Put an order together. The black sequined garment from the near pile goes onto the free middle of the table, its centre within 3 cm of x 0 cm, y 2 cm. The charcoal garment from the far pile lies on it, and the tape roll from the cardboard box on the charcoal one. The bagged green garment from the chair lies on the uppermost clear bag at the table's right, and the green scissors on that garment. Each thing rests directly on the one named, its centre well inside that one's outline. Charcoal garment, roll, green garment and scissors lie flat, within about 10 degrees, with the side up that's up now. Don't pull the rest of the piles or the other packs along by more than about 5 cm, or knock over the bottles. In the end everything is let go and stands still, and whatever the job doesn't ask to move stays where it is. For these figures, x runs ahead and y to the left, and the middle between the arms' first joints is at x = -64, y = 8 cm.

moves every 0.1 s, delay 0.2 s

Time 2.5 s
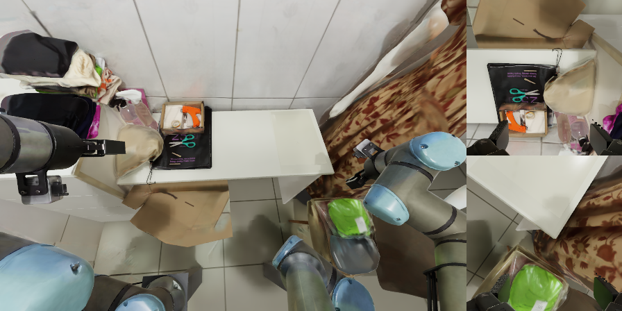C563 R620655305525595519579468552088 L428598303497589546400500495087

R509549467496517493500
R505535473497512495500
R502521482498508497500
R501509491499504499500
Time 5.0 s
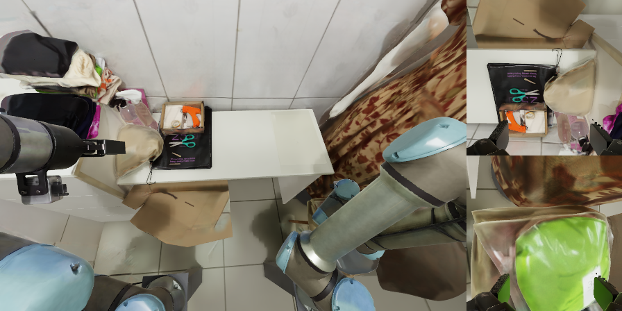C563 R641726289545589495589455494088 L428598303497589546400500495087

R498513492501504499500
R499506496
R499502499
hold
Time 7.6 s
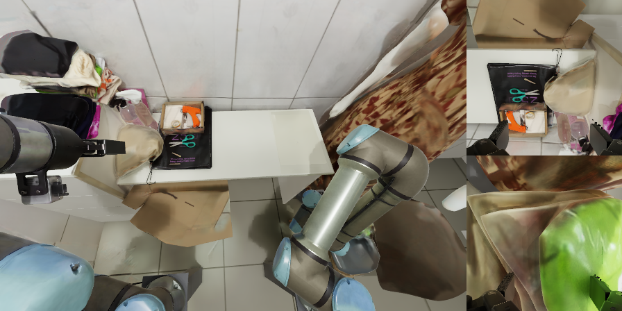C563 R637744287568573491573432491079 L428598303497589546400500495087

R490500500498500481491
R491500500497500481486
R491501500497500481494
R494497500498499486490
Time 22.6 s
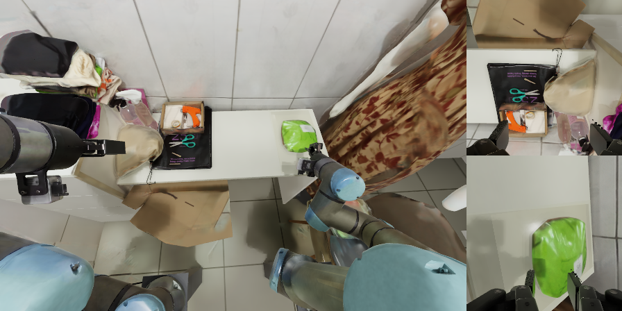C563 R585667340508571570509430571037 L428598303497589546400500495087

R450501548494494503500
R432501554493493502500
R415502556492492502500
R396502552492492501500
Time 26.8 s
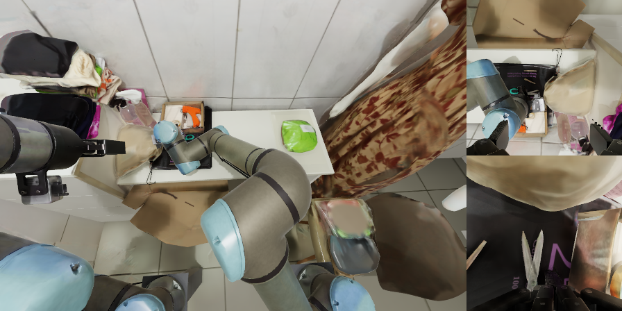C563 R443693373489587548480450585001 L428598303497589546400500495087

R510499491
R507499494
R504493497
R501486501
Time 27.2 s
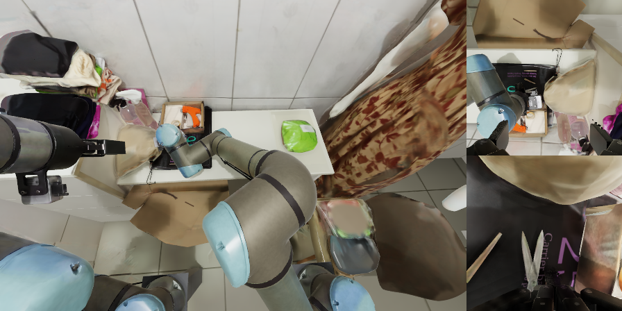C563 R445694369489587548480451585001 L428598303497589546400500495087

R502484498493500498514
R502486497486500497509
R502486496481500496517
R503487496481500496505
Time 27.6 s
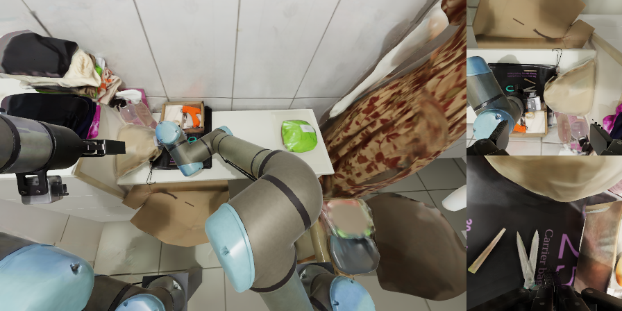C563 R446690368491591541479458588014 L428598303497589546400500495087

R503487495481500495518
R503489495481500495509
R503491495480500495518
R503491495480501495509
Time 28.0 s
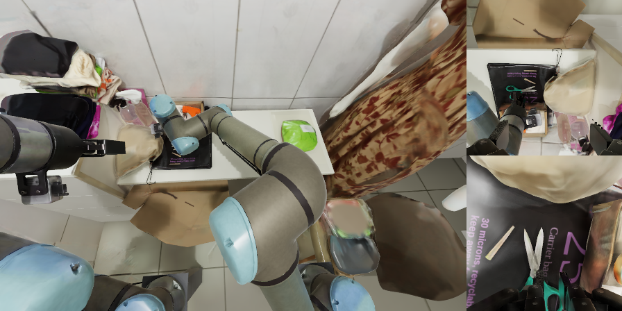C563 R447685366497598517477483596028 L428598303497589546400500495087

R502494497488501497509
R501498499495500499500
hold
R500498501
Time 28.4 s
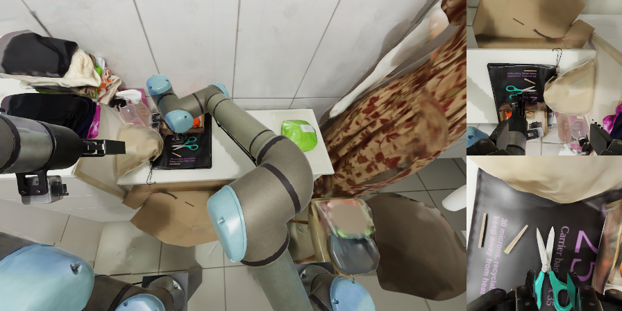C563 R447683365501600500478500597037 L428598303497589546400500495087

hold
hold
R501505499
R501510499500499500500
R501514498
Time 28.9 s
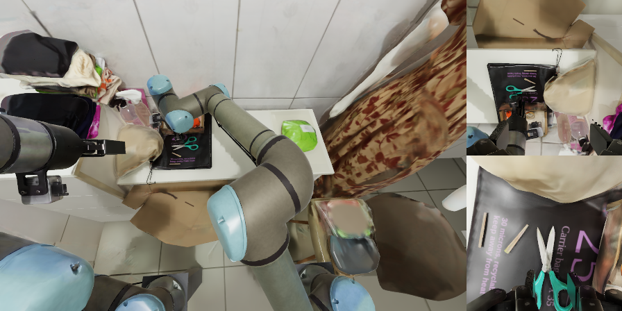C563 R448684365501600500477500597037 L428598303497589546400500495087

R501514498501498501500
R502516498
R501514498
R500510500
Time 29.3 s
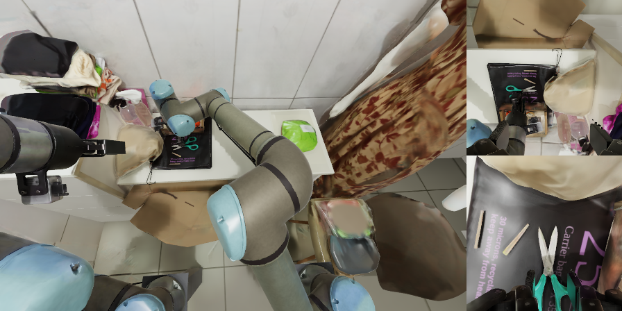C563 R448689364500600501476499597037 L428598303497589546400500495087

R500511499
R500512499
R500511499
R500508499
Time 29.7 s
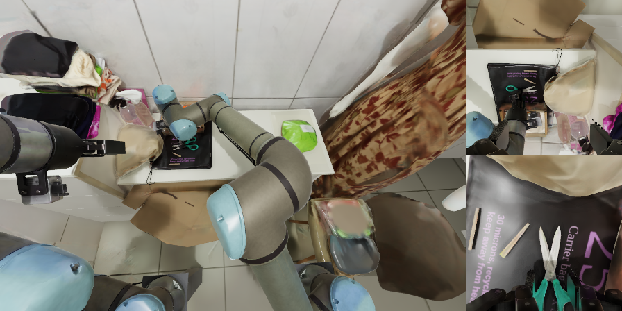C563 R448692364500600501476499597037 L428598303497589546400500495087

R500504499
R500501499499499500463
R500501500499499500463
R500500500500499500464
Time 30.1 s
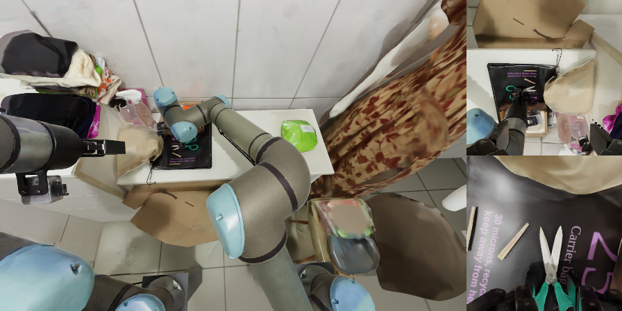C563 R448694364500600501475499597036 L428598303497589546400500495087

R500500501500500500481
R500500500500500500489
R500499499500500500489
R500494499500500500489
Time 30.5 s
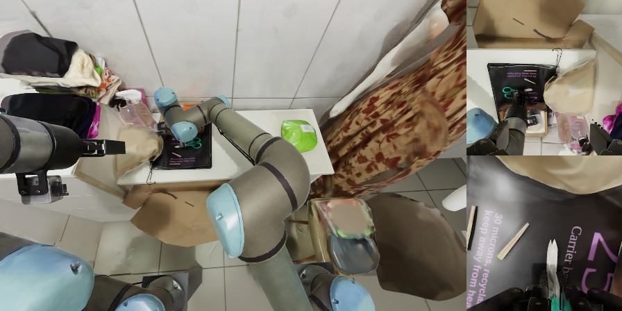C563 R448694364500600500475500597011 L428598303497589546400500495087

R500488497
R500483497
R499480497
R499481498
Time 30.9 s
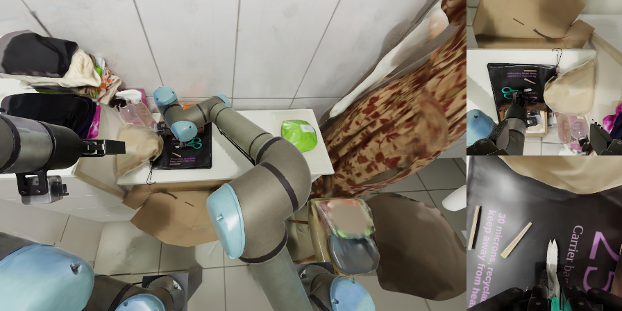C563 R449691363500600500475500597011 L428598303497589546400500495087

R499481498
R499481498
R499481497
R499481497
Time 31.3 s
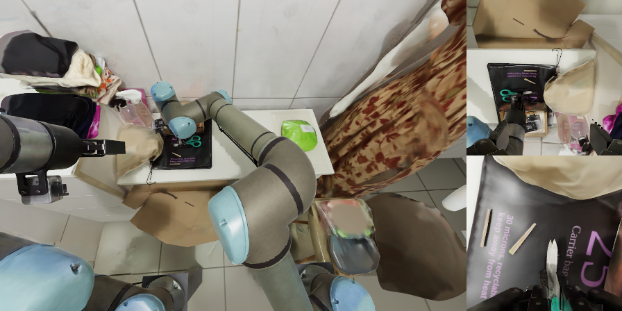C563 R449686363500600500475500597011 L428598303497589546400500495087

R499481497
R499481497
R499481497
R499481497
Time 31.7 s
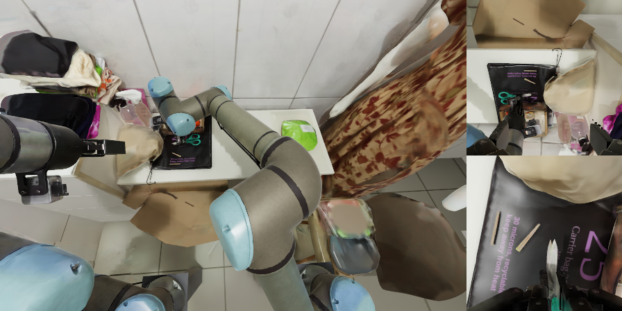C563 R449680361500600500475500597011 L428598303497589546400500495087

R499481497
R499487499
R499493500
R499497500
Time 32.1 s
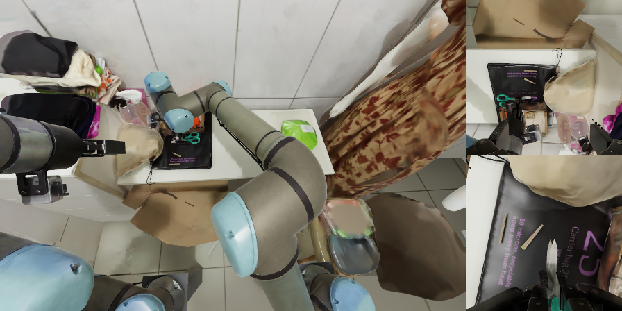C563 R449675360500600500475500597011 L428598303497589546400500495087

R500497500
R500497500
R500498500
hold
hold
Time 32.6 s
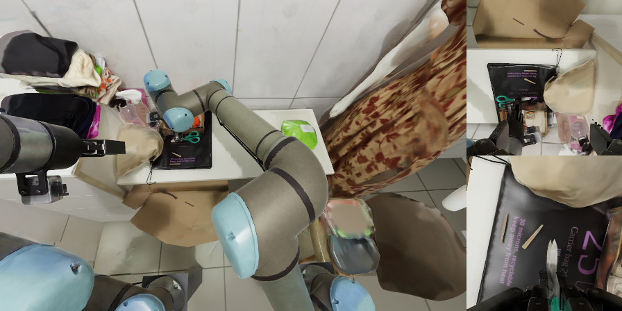C563 R449675361500600500475500597011 L428598303497589546400500495087

R509499506
R535499523500502500490
R575499544500504500490
R615500559500506500490
R646500562500507500490
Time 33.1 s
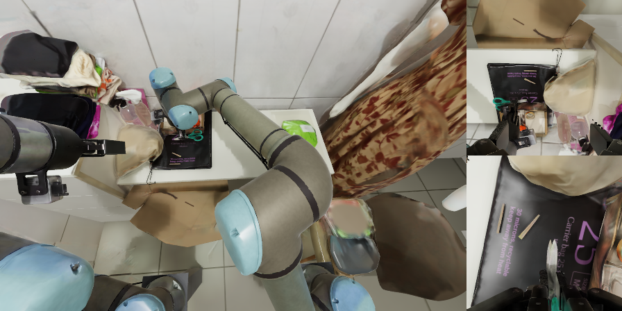C563 R460674368500600500477500597011 L428598303497589546400500495087

R601500539500505500490
R614500532500505500490
R638501525500506500490
R622501521500506500490
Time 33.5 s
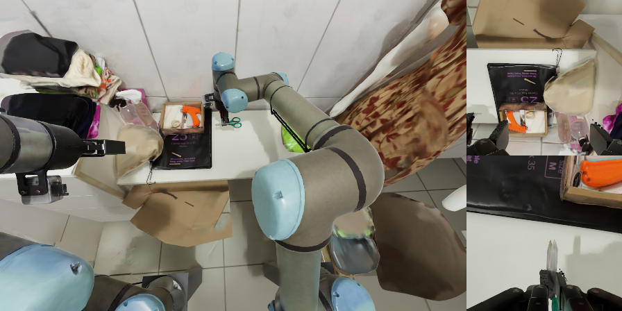C563 R510674385500600500485500599011 L428598303497589546400500495087

R617501507500506500490
R627502497500506500490
R611502495500505500490
R594502487500505500490
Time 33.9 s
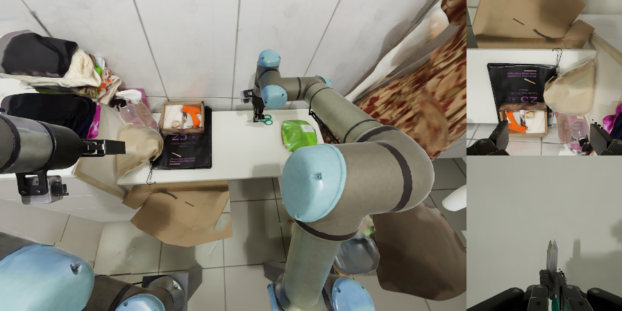C563 R559675387500600500493500600011 L428598303497589546400500495087

R589503481500505500490
R603503476500506500490
R561502483
R527502492
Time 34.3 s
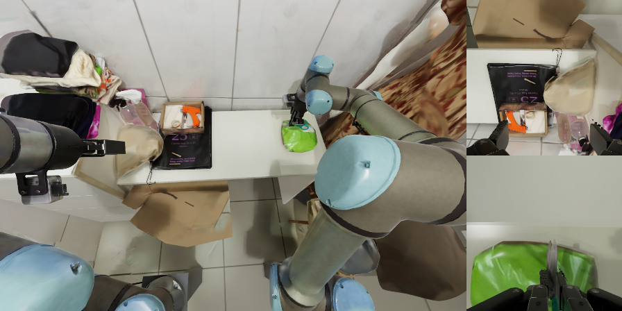C563 R591675381500600500498500600011 L428598303497589546400500495087

R507501497
hold
hold
hold
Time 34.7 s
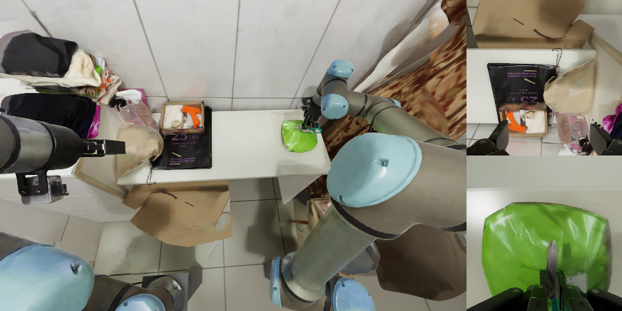C563 R595675379500600500499500600011 L428598303497589546400500495087

hold
R501505500
R500509500
R500513500
R500514499
R500514499
R500514499
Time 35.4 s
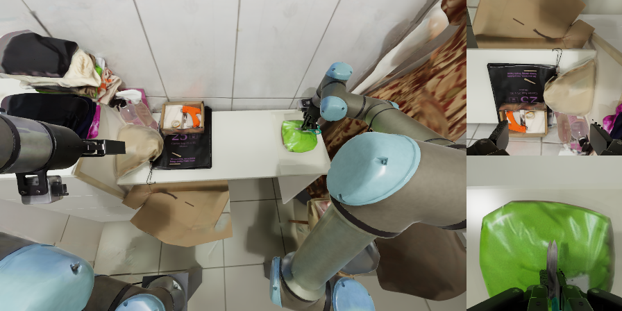C563 R595679379500600501499499600011 L428598303497589546400500495087

R500514500
R501514500
R501514499
R500514499
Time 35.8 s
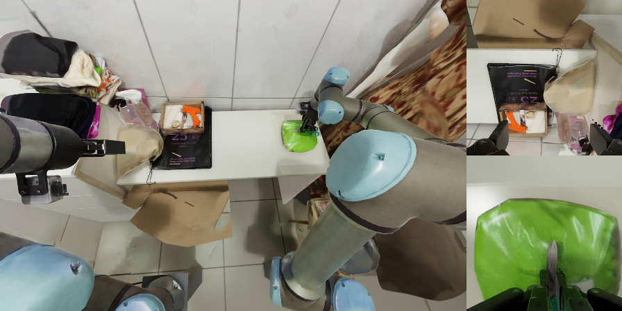C563 R595683379500600501499499600011 L428598303497589546400500495087

R500510499
R500506500
R500502499
R500502500499500500534
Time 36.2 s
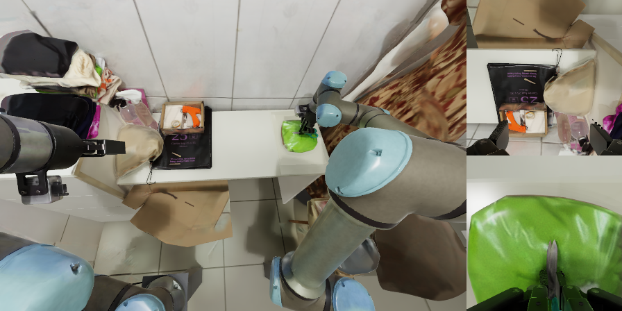C563 R595686379500600501499499600011 L428598303497589546400500495087

R500502500499500500534
R500501500499500500534
R499501499500500500522
R499501499500500500510
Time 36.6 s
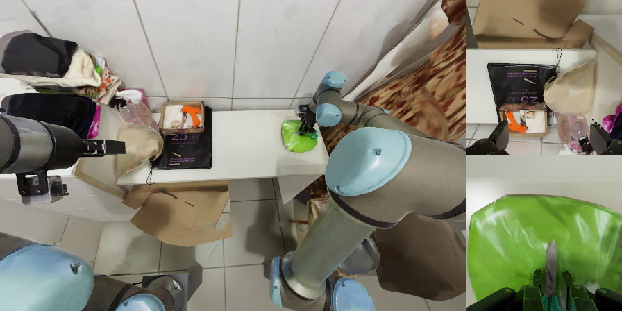C563 R595686379500600500499500600036 L428598303497589546400500495087

R499500500
R500493501
R500487501
R500483500
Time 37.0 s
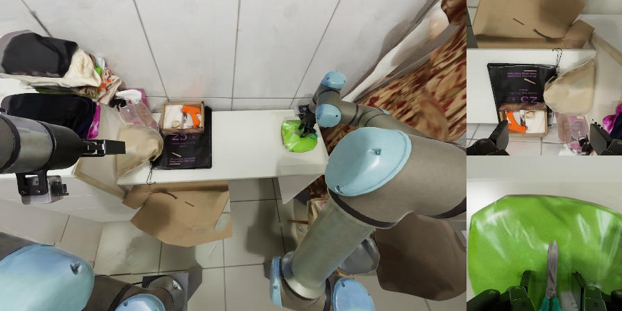C563 R595685379500600500499500600046 L428598303497589546400500495087

R500483500
R500483500
R500483501
R500489500
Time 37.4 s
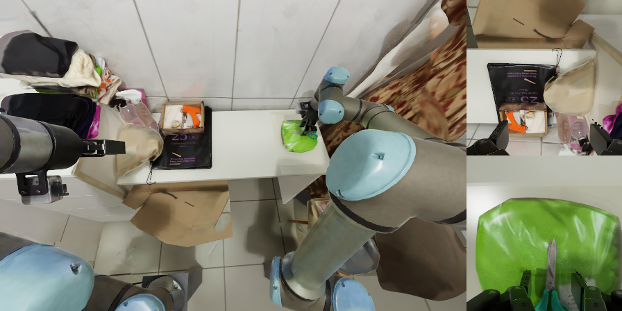C563 R595680379500600500499500600046 L428598303497589546400500495087

R500495500
hold
hold
R502494497
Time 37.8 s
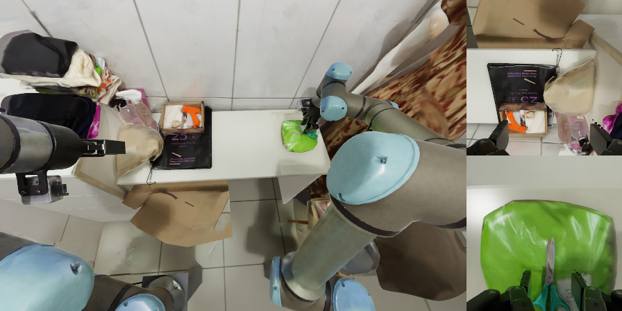C563 R595678379500600500499500600046 L428598303497589546400500495087

R507480487502500500500
R514461471504501501500
R518445454506501502500
R519436441507500502500
R516435430508500502500
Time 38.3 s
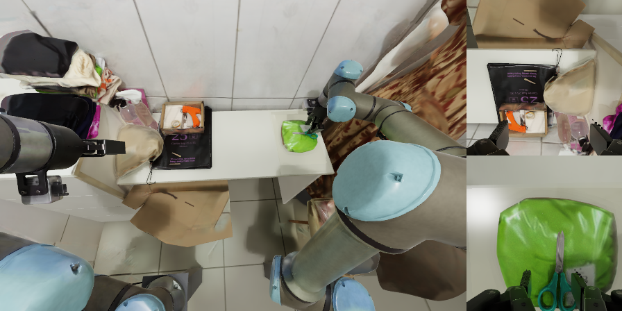C563 R599663367499600505500495600046 L428598303497589546400500495087

R512440423509500501500
R505450421510500501500
R499461424510500500500
R494472431509500500500
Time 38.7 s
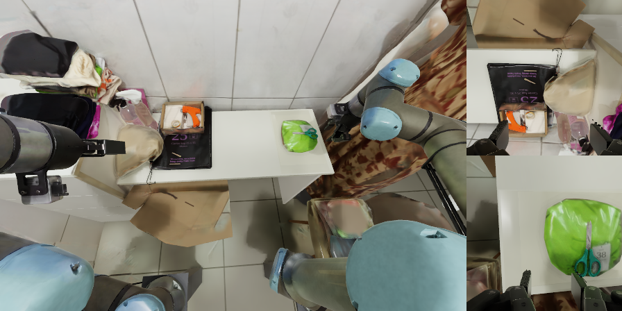C563 R603644343497599515500485599046 L428598303497589546400500495087

R492483442507500499500
R492491457505500499500
R495496474503500499500
R498499489
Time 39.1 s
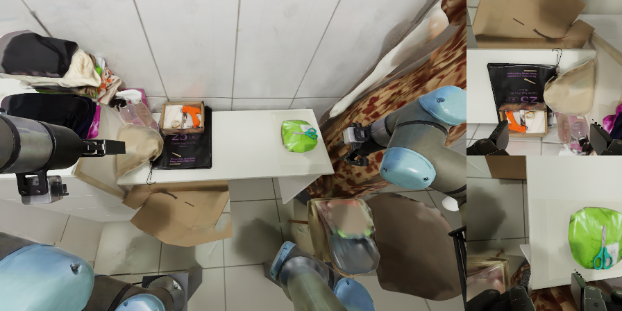C563 R600636320499597525499475597046 L428598303497589546400500495087

R500500497
hold
hold
hold
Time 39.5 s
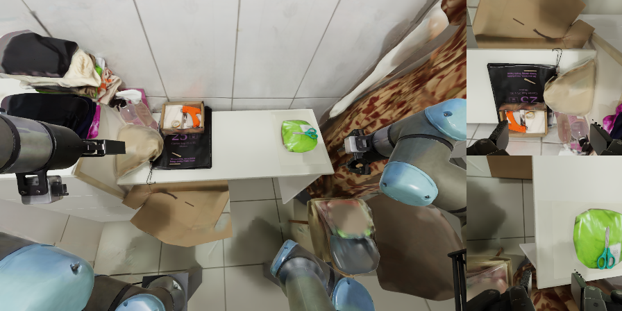C563 R599635318499597526499474597046 L428598303497589546400500495087

L500500500499521511500
L500500500498542522500
L500500500498557530500
L500500500498557529500
L500500500498557529500
L500500500498557529500
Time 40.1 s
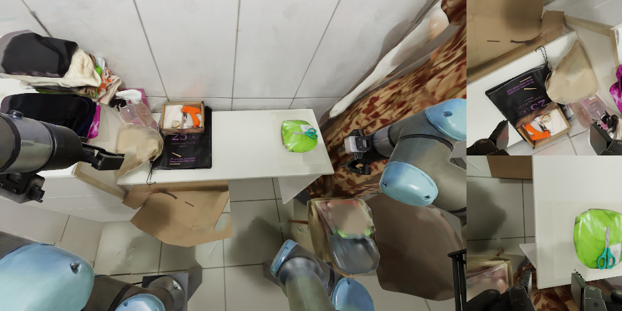C563 R599635318499597526499474597046 L427598303497589546420471552087

L500500501498557530500
L500499501498557530500
L500499500499536519500
L500499500499515507500
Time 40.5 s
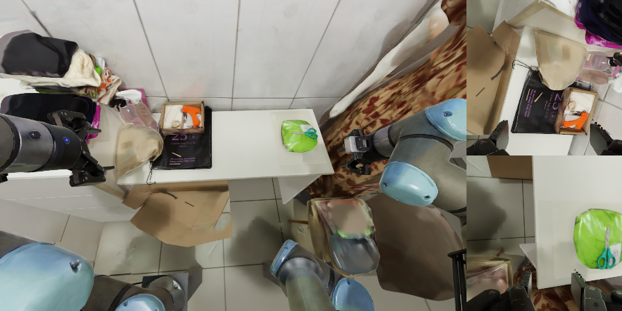C563 R599635318499597526499474597046 L427598303497589546497454589087

hold
hold
hold
hold
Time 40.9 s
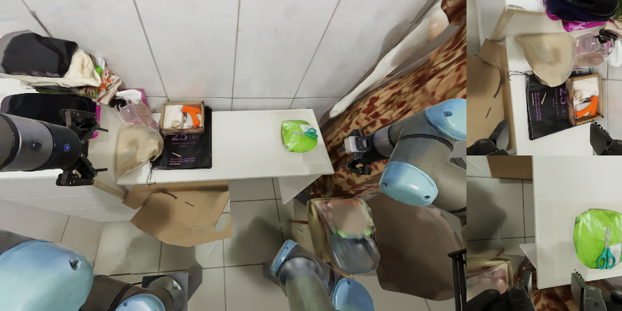C563 R599635318499597526499474597046 L427598303498589546504454589087

L498500503
L490500511500499500500
L477500523499498500500
L462501535499496499500
L445505543498496498500
L428510545499495498500
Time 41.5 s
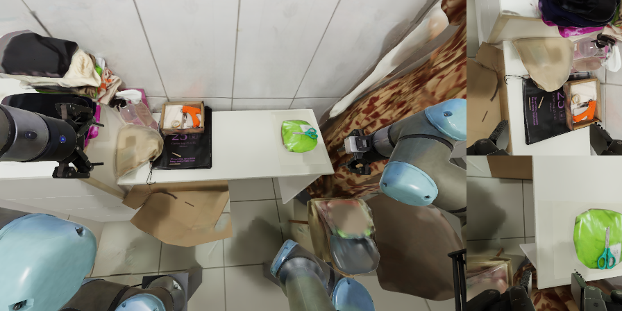C563 R599635318499597526499474597046 L418598313497589545501455589087

L410516543500495498500
L398521536501495499500
L390526526502495499500
L391529514502496499500
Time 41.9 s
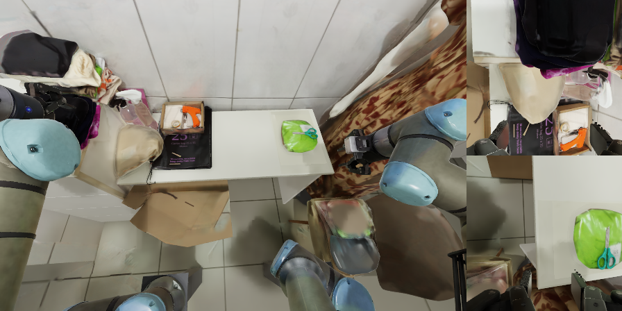C563 R599635318499597526499474597046 L385604328496589545495455589087

L400528504503496499500
L420524497502497500500
L449516496
L478507497
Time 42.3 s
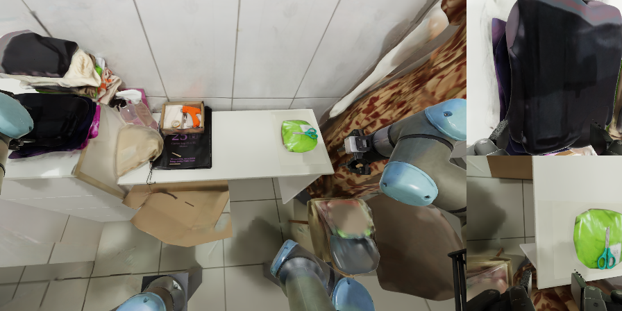C563 R599635318499597526499474597046 L353613330495588547490453588087

L494502500
hold
hold
hold
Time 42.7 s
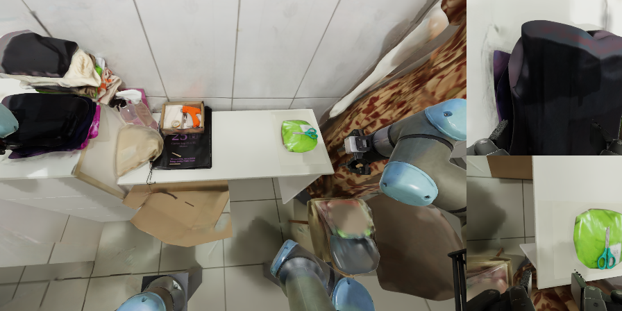C563 R599635318499597526499474597046 L348615330494588547490453588087

L500505500
L499510499501501499500
L499514498
L499515498500502499500
L500515498
L499515498
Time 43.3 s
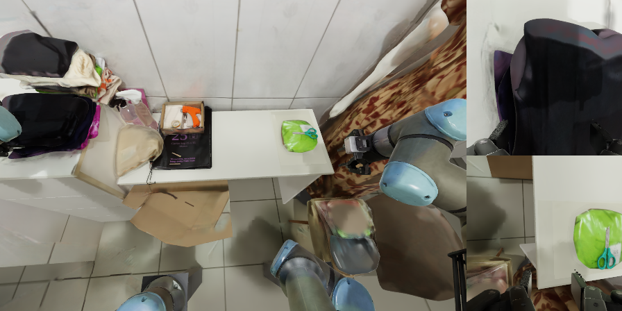C563 R599635318499597526499474597046 L347619330496588548491452587087

L499515499
L500515499500501500500
L500515499
L500515499
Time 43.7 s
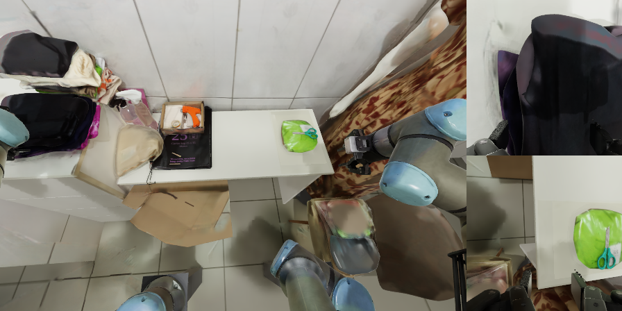C563 R599635318499597526499474597046 L347624329496588548492452587087

L500515500
L500515500
L500509500
L501506499
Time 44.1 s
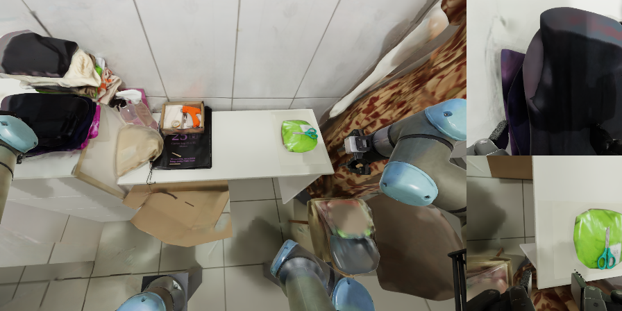C563 R599635318499597526499474597046 L347628329496588548492452587087

L502503493
L502504488
L502503483
L502503483
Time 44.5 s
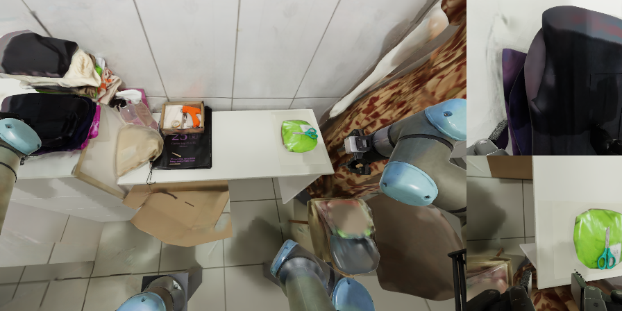C563 R599635318499597526499474597046 L347629328496588548492452587087

L502503482
L502503483
L501497489506500500500
L501492495512500501500
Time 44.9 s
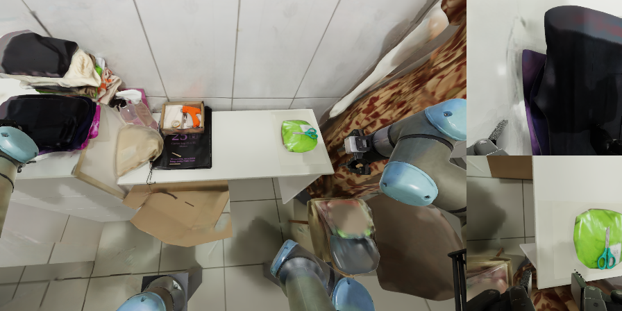C563 R599635318499597526499474597046 L348629322496588548492452587087

L501490499519500502485
L501490499520500502485
L500493499522500502478
L500494499521500502492
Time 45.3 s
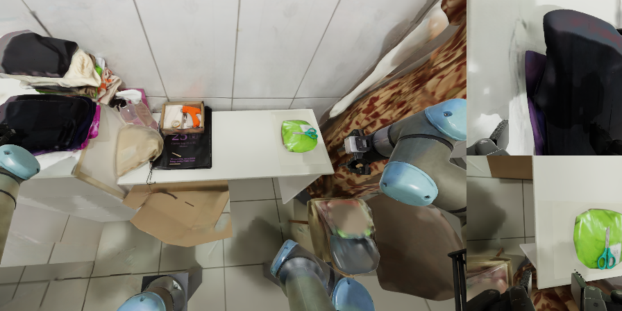C563 R599635318499597526499474597046 L348627321495576564493435576072

L500497499521500502487
L501498499521500502494
L500499499521500502492
L500499500521499502500
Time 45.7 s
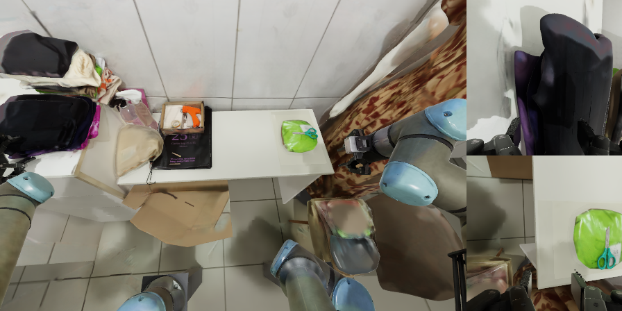C563 R599635318499597526499474597046 L348624321493555583495417555059

L500497500521499501487
L501494501521500501489
L500492502518500501477
L500490504515500501486
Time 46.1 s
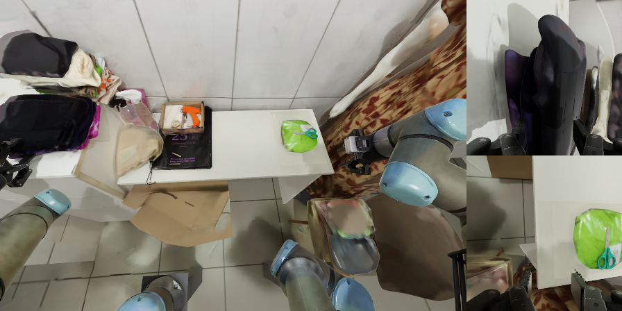C563 R599635318499597526499474597046 L348623321492530595497405530046

L499490508509500501482
L499490510504500500494
L499490512500500500492
L499490512498500499500
